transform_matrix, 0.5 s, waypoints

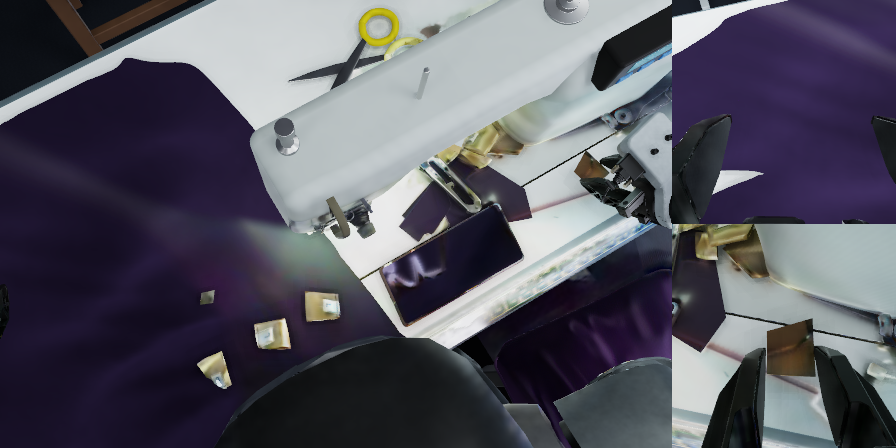R 170 -361 51, 66 17 -74, 25 -97 0, 28. L 347 294 107, 74 -28 -61, -33 -94 4, 82. Camera 108 4 723, 21 -11 -97, -47 -88 0
right matrix: 0.713 0.245 0.657 0.170 0.179 -0.969 0.167 -0.361 0.678 -0.002 -0.735 0.051; gripper: 0.028
left matrix: 0.591 -0.326 0.738 0.347 -0.172 -0.945 -0.280 0.294 0.788 0.039 -0.614 0.107; gripper: 0.082

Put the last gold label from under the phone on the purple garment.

right matrix: 0.517 0.564 0.644 0.174 0.344 -0.826 0.447 -0.156 0.784 -0.009 -0.621 0.057; gripper: 0.000
left matrix: 0.590 -0.327 0.738 0.347 -0.171 -0.944 -0.281 0.293 0.789 0.039 -0.614 0.107
